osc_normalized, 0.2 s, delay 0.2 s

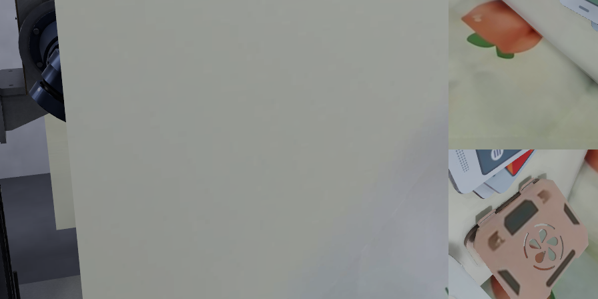R 458 209 82, 49 68 -55, -12 67 73, 92. L 383 333 176, 48 61 -63, -71 -16 -69, 92. Camera -90 -1455 742, 28 88 -37, 95 -30 0

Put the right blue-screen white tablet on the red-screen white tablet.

[0.007, -0.045, -0.003, 0.000, 0.000, 0.000, -0.98, 0.000, 0.000, 0.000, 0.000, 0.000, 0.000, -1.00]
